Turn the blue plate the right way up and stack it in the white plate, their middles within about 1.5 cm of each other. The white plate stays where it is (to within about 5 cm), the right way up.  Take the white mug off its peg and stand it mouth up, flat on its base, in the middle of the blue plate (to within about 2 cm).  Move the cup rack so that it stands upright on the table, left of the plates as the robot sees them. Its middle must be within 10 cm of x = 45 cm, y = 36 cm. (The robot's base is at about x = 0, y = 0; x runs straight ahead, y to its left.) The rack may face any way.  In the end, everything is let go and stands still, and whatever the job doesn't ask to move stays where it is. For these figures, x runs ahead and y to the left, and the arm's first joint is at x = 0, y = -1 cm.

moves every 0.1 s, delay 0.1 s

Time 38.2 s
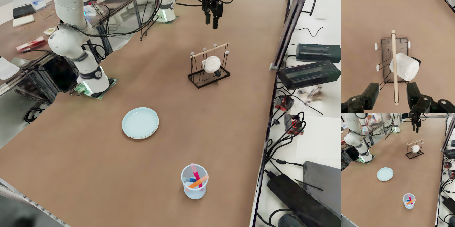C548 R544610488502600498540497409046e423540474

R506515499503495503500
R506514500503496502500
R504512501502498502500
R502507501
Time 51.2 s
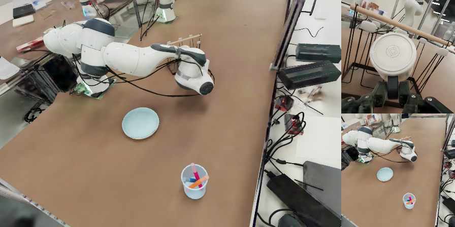C548 R515667503485523596590463523019e423589423

R505501499499501500483
R506495494498501500483
R507489489498501500483
R508479480
R509470472
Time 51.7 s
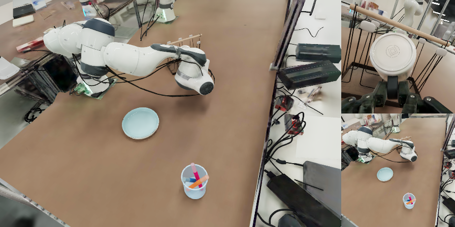C548 R516666502486524596590462522017e422589423

R507462465
R505457462
R505456461498499503490
R504457462498499503490
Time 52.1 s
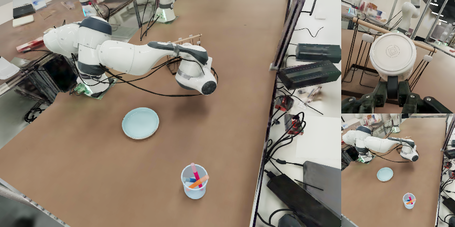C548 R519658494487523596589460521017e421587422

R504461464497500507490
R503465465497502512490
R501471468495504521490
R498475471494506528490
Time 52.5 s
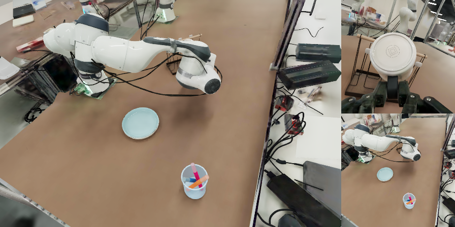C548 R520647483487523596592466520017e419584421

R496481474491509539490
R493485477489511547490
R492488479488512550490
R491489481488512551490
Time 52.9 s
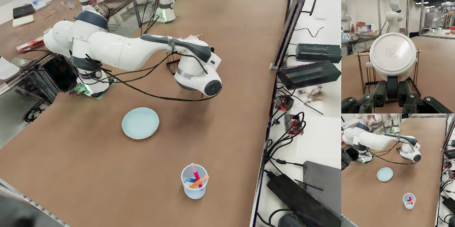C548 R519642476488523597599503511017e419581422

R491490483488513551490
R491491484488513550490
R489492485488514550490
R487492486488514549490
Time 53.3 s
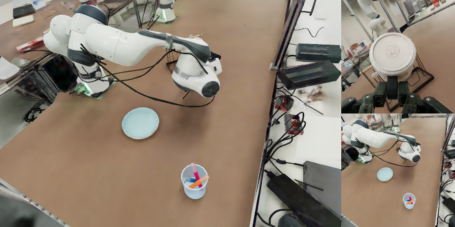C548 R518641471490525596585552496017e418576423

R485492487489515549490
R484492487489516548490
R484493487490517548490
R484494487490518548490
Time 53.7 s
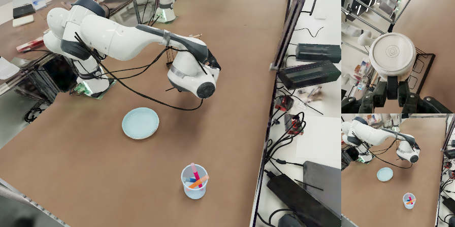C548 R515640467492527596549585480017e416570424

R485495487491519547490
R486496488491520547490
R486498488491522547490
R486498488492523547490
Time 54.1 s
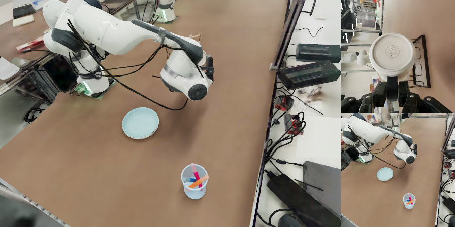C548 R512640463497529596499596471017e414563426

R485499488493524547490
R485499488493525546490
R485500489494526546490
R486500489495526546490
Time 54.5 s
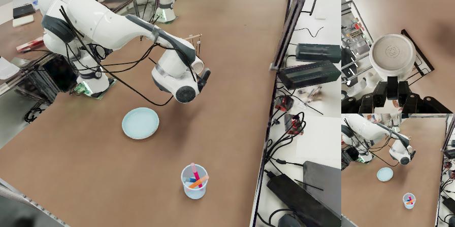C548 R508642460504532595449582475017e410556429

R486501490497527545490
R487502491498528544490
R488504491499528543490
R489505492500528542490
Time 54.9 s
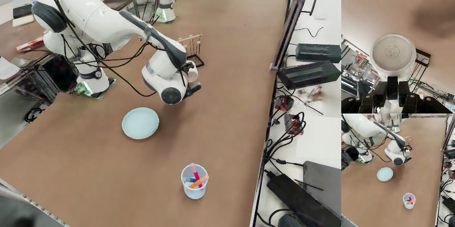C548 R505645457514535593413549494017e407549432

R490508493500526538490
R491511493500524534490
R492513494500519526490
R493514495499514519490
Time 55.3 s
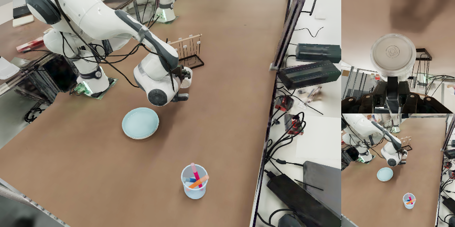C548 R502650455523539589403513519017e405544435

R496510495498509512490
R499507495498505507490
R502500496497503504490
R504495496497502502490
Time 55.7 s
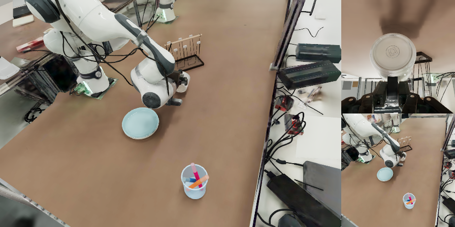C548 R499656454526541588404501528017e404544436

R505493497498501502490
R505493497
R505492497
R505492497
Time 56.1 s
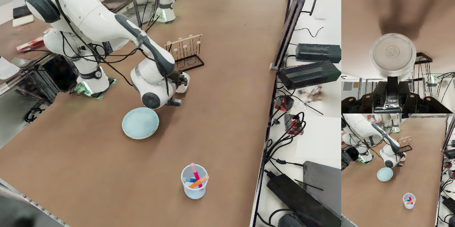C548 R499656454526541587404501529017e405544436

R505492496
R504492497
R502493498
R500496499
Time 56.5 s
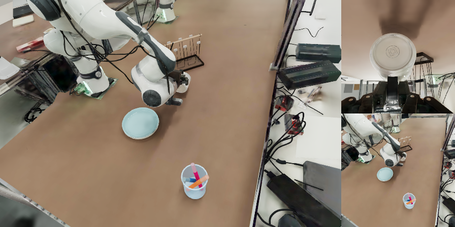C548 R500655454526543586404500529017e405543437

R498499500
R497501500
R497501501
R498501501
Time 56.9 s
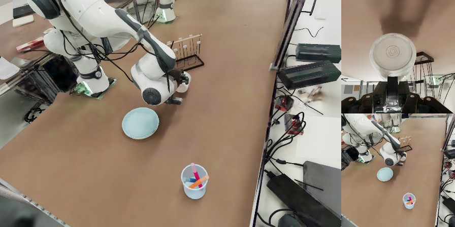C548 R501654453526544586404500529017e405542438

R499502502
R500502501
R500502501
R500502501
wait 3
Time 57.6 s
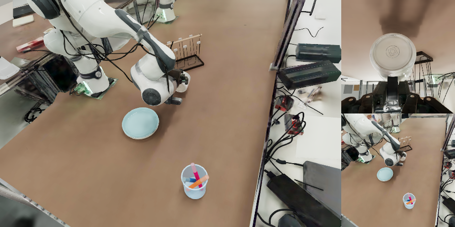C548 R500654454526543586404499529017e405542438

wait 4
R502499499
R502501498
R502502498
R502506497
R502510496
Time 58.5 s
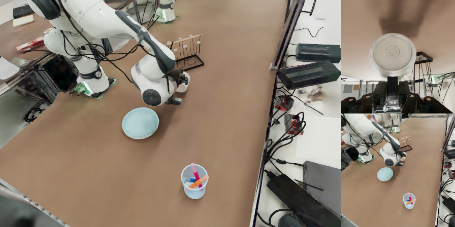C548 R500655454526543587404499529017e405543438

R502514494
R503518492
R503518492
R503517492498500500490
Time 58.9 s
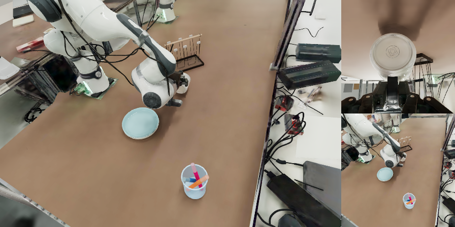C548 R500657454526542587404500529017e406544436

R502512493497500500514
R501509494495500501510
R499505495490499503510
R498503497485499504506
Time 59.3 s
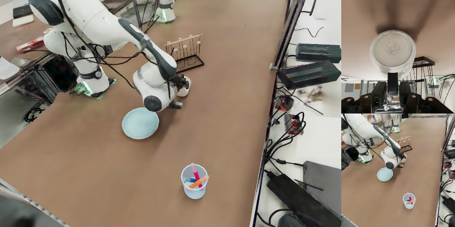C548 R501660453527542587405500530025e407546435

R496501499476499507500
R493499503468498511500
R488496506461498514500
R486493507457499516500
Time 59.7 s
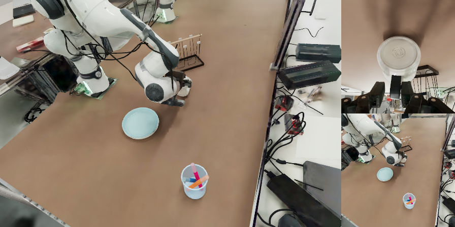C548 R504662452526557578405502530027e407541441

R484492505456500515500
R484492502455500514500
R484493498456500513500
R486495494457501512500
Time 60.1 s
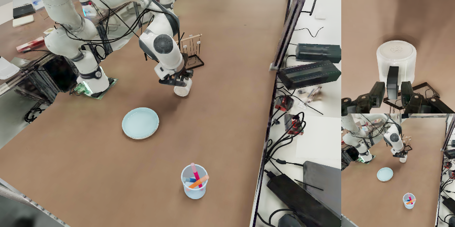C548 R503660455513586549404499528027e404530459

R489495492457501511500
R492496491458501510500
R495495492458500509500
R497495492459500508500
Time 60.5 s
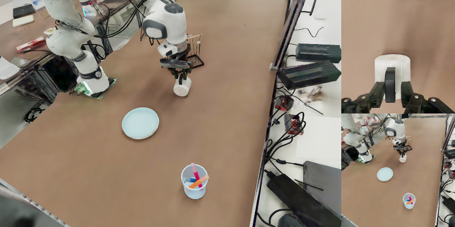C548 R501661456499600509404497528027e402527470

R498494493460500508500
R501493492461500509500
R506494491466500507500
R511497490471500506500
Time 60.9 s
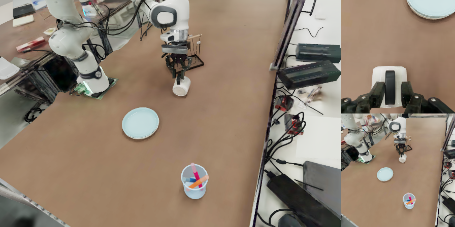C548 R497660456488595470404497529027e405527476

R513500489479500503500
R514500487485500501500
R513498487490499500500
R512495487492499499500
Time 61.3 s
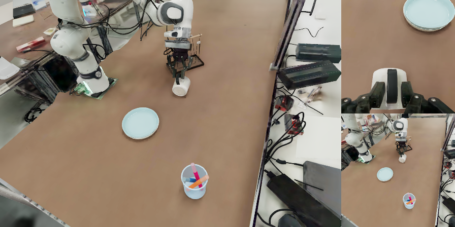C548 R498661457482587454405496529027e411530479

R511493489493499498473
R510493491494499497473
R509493492494499497473
R507494494495499498483
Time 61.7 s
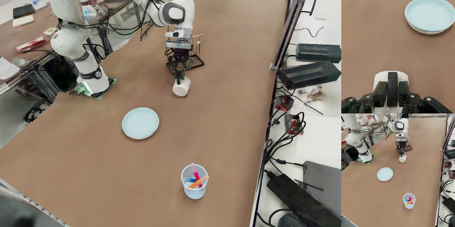C548 R499661455482586451404497529018e412531479

R502488494498500498483
R497483493500500499483
R487475486504502497490
R478467481507503495490
